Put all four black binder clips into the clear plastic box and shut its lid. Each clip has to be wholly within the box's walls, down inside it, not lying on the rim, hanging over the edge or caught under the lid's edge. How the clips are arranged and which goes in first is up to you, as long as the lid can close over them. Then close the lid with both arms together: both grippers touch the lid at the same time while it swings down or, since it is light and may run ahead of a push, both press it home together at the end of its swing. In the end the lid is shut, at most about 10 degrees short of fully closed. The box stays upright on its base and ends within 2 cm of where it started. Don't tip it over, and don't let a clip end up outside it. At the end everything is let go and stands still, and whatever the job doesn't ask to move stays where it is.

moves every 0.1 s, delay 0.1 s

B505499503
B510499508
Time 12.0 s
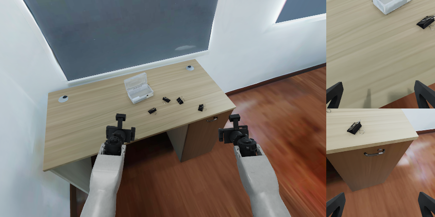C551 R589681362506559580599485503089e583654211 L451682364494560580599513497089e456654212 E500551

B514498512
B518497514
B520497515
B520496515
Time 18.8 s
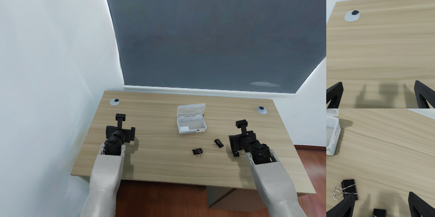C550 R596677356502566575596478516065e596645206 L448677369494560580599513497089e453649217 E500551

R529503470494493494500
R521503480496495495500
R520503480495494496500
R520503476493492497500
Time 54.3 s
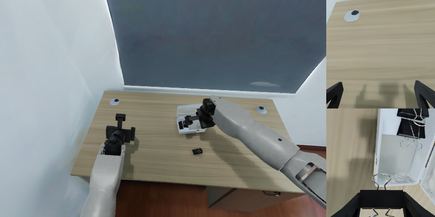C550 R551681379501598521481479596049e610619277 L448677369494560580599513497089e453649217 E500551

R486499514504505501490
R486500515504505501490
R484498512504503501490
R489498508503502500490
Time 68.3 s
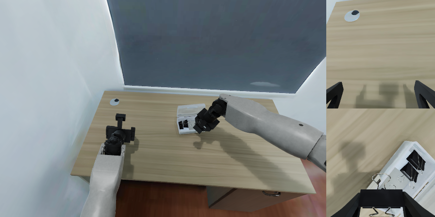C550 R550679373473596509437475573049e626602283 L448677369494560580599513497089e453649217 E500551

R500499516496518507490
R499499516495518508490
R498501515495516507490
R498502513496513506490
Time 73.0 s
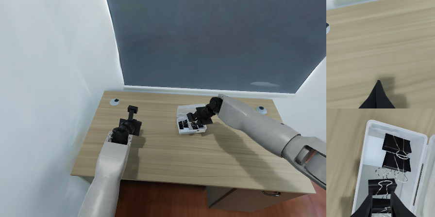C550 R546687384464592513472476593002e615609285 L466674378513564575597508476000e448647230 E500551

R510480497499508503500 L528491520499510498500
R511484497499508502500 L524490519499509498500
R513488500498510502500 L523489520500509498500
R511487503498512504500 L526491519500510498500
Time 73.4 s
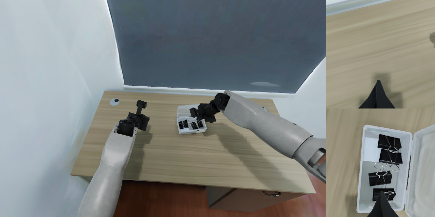C550 R550680384462591516485477596000e620607282 L477671384525565572593505463000e447645238 E500551

R510489503498511504500 L524494517500509498500
R511490504498511504500 L525490519501508497500
R512490505497513505500 L528490520501510497500
R511490505498512504500 L526492518501509498500
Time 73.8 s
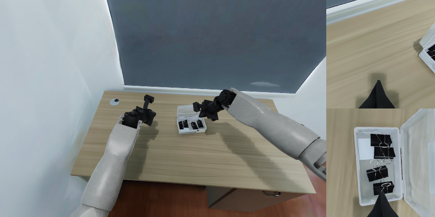C550 R552674386459589519502480598000e622608280 L489670390537564567587501451000e446643248 E500551

R509490508498512504500 L525491520501508499500
R506489511497513506500 L526492521500509499500
R504490511498511505500 L526494518499509500500
R501491515498511505500 L525492520500508501500
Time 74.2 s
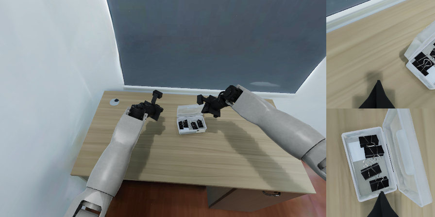C550 R555669391456586525519482597000e622608279 L499668396546564561580500440000e447639258 E500551

R498491518497512506500 L528494521499508502500
R496493517497511506500 L528496519498508502500
R495495521497511506500 L530493520499509502500
R496497524497511506500 L529494521499509502500
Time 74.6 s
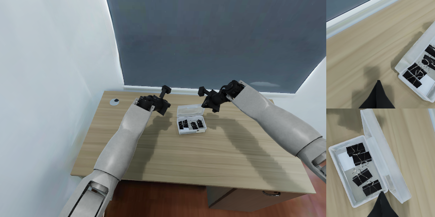C550 R554666397453584528535488593000e618609282 L510667403552566554572499431000e450633270 E500551

R496499524497511506500 L525495520499508502500
R495497522498509505500 L523493518500507501500
R495499519498507504500 L520495514500506501500
R496500515498506504500 L516497512500505501500
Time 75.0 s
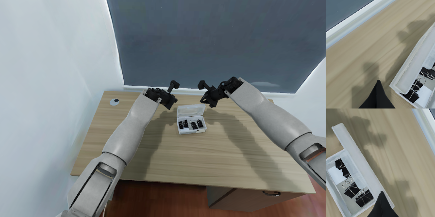C550 R553666406451581531547494588000e611610285 L519667409556568547565500424000e455627279 E500551

R498501513498505503500 L513497509500504500500
R499501510498504502500 L511498507500503500500
R499500509499504502500e488502504 L509498506500502501500
R498499508500503502500e490503503 L509499505500502501500
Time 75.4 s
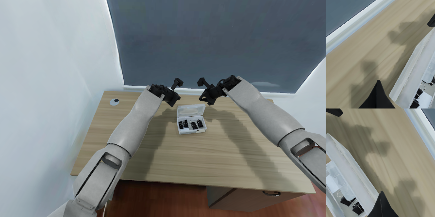C550 R553666411450580533553498585000e606610288 L523666412557569545562500422000e458623284 E500551

R498501506499503502500 L508498505500503500500
R498504504498502502500 L508498505
R499502506499503501500 L507498505500502500500
R500500504 L506498503
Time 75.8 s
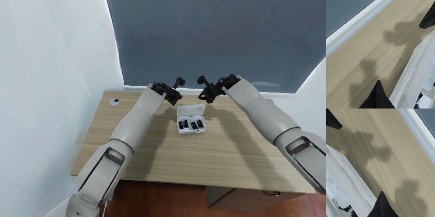C550 R553667413450580533555500583000e603610289 L526666413559569543560499420000e460621287 E500551

R499498503 L504498502
L502499501
hold
hold
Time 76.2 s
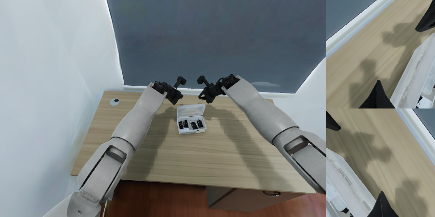C550 R552667413450580534556500583000e602610290 L527666414559569542559499420000e461620288 E500551

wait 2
R501505501 L501506500
R501511501500500501500 L500513501
R501517496 L500521496500501501500
R502521490 L501525490
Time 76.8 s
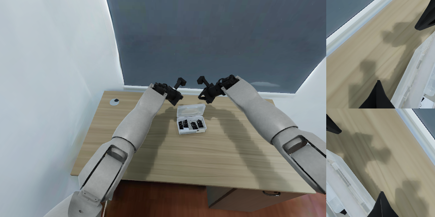C550 R553669414450579535556500583000e602611289 L527670413559569542558499419000e461621287 E500551

R503518480 L502518479
R504513473 L503511468
R506509469 L503511459
R509511468 L499512460
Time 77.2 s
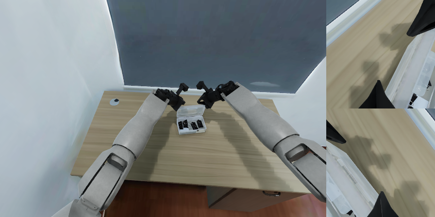C550 R551672406448578535555500583000e606615283 L531672404560568542557500418000e459626280 E500551

R509519466 L497516466
R508525465 L498520469
R507530469 L499526473
R505531475 L498529478
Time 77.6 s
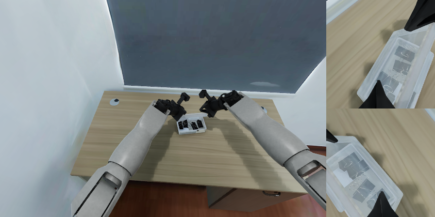C550 R554680395449579534556500583000e612620274 L530678392559569542558500418000e456633270 E500551

R503523483 L499523485
R502518488 L499519489
R502513493 L499517492
R503511495 L499515493
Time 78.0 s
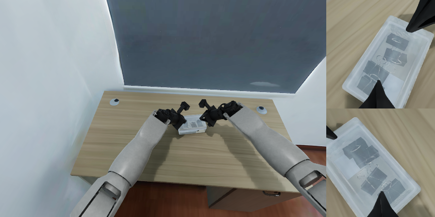C550 R554687390449579534556500583000e613623269 L530687387560569541558499418000e456636265 E500551

R502510495 L499513494
R501510495 L499510495
R502509495 L499508497
R502508496 L499509496
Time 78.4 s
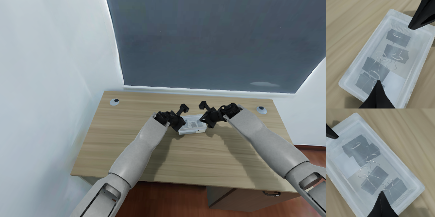C550 R555689388449579534556500583000e613624268 L530689386559569542558500418000e456637265 E500551

R502507496 L499509496
R501507496 L499510495
R502508496 L499512493
R502508495 L499511494
